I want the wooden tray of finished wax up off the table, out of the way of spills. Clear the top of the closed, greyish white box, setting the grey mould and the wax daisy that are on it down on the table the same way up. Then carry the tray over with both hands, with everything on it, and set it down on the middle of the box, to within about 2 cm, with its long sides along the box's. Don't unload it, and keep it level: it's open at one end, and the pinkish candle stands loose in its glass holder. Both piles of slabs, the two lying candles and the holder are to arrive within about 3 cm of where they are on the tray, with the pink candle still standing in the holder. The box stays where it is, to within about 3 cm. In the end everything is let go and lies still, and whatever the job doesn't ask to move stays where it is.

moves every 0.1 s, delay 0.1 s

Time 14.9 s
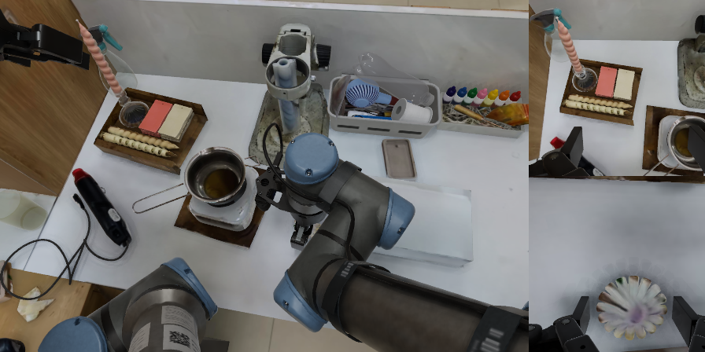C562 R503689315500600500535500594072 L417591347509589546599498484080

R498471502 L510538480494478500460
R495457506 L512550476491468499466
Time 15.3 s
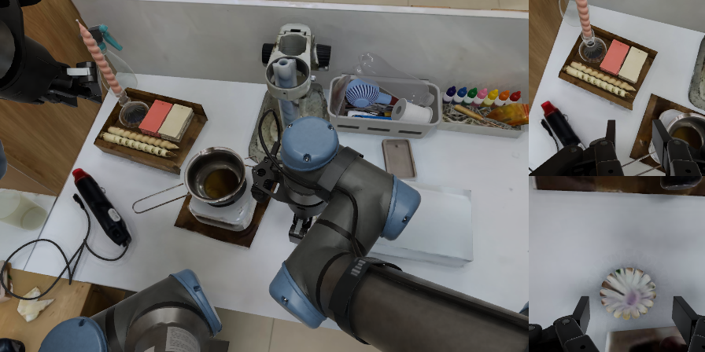C562 R502678316500600500535500594072 L420605340497592539599497514028

R483448520500500500460 L504552485490461495500
R476455529500500501460 L499549492490461493500
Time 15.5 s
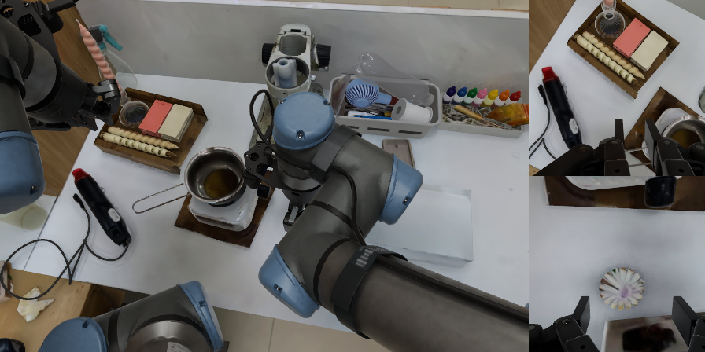C562 R500668318500600500535500594064 L421615336491595531592497538021

R472460532501499501468 L497548496491461492500
R467470539501499502483 L491544504492460491500
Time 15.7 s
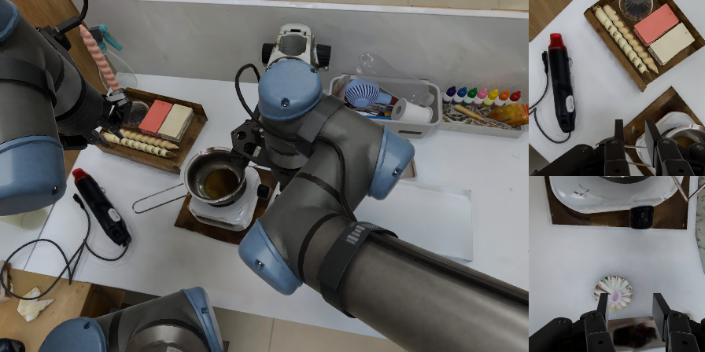C562 R495660324499600500535500594036 L421624335488597522580496560021

R465476541501499501492 L488542508493460491500
R463485545 L483536516495460490500
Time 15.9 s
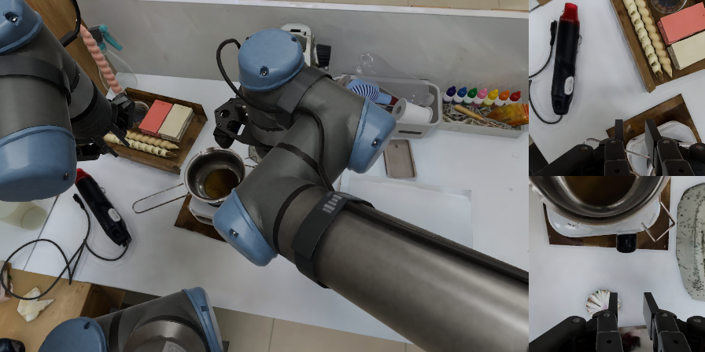C562 R489654331498600501534500594024 L419632336489598514562495578021

R462489545500500501500 L481533520496461489500
R461493547 L478528525498461488500
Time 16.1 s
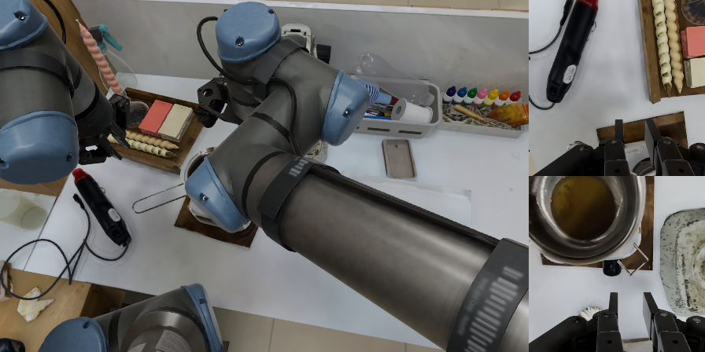C562 R482651339498600501534500594024 L416638339492599509540495592021

R462495546500500502500 L477523527499461488500
R462498547 L475519530500460489500
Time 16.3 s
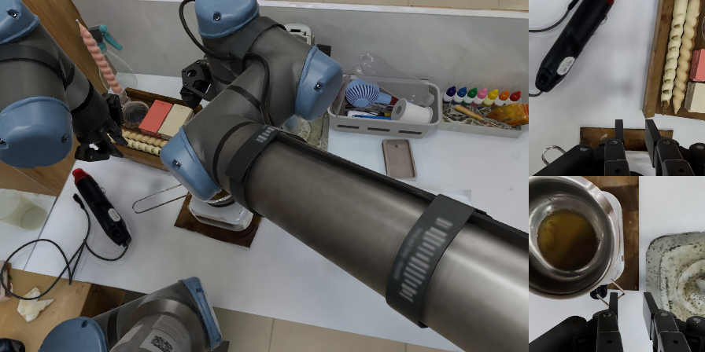C562 R475650348497600501534500594024 L413644343498600506516494599021

R462501547501500502500 L474516532501460489500
R462505548 L472515534503460489500
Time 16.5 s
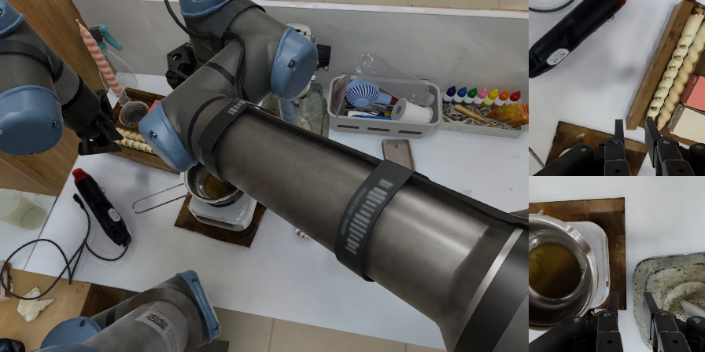C562 R468650356496600502534500594024 L408647349504600506490494599021

R464508548501499502500 L472514535505461489500
R465513548 L470516537507461490500
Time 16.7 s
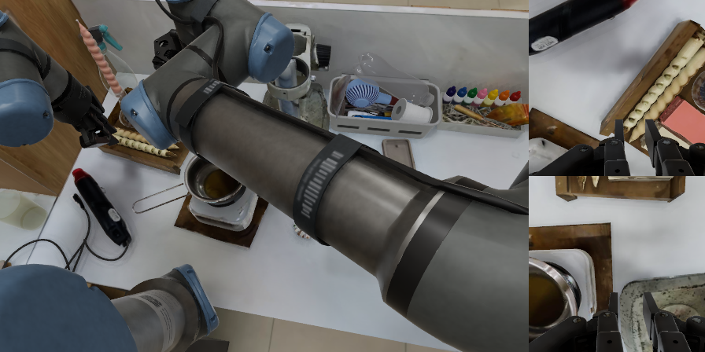C562 R461650365494600502534500594024 L403650355509599510465494594021

R467518547500499502500 L469517539507461491500
R469523544 L466521542508460492500
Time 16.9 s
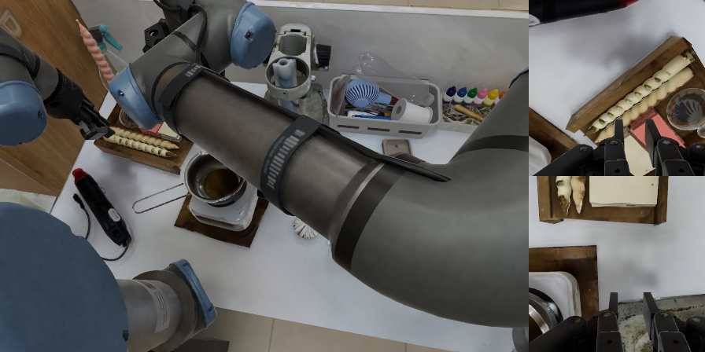C562 R454653374493600503533500594024 L398652362511598517443493582021

R471525542 L464524544509460493500
R477526533 L465527542508466495500
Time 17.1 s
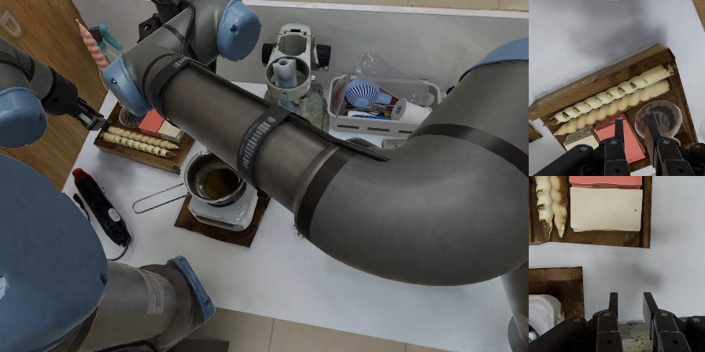C562 R449657382492600503533500594024 L392656370511596524424492565021

R483526525 L468528538507473496500
R493521513 L479524525503486498500
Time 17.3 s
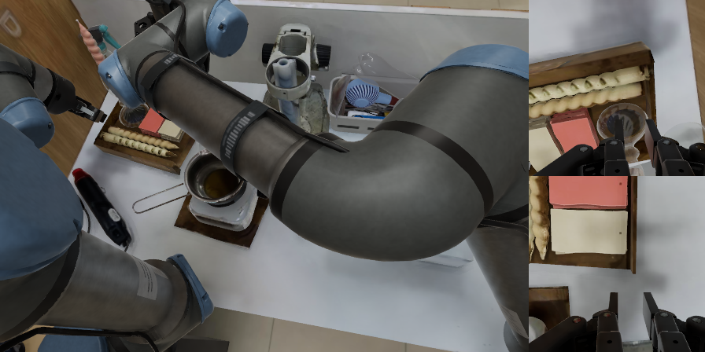C562 R444661388492600503533500594024 L386661377508595532412492547021

R497516507 L487519515502494499500
R500508502 L496510505
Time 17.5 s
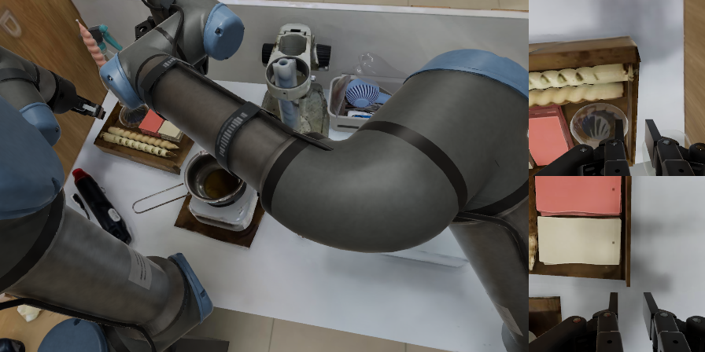C562 R443665390492600503533500594024 L382666382507594534408492539021

R501505501 L497504503
R500500500 L500500500
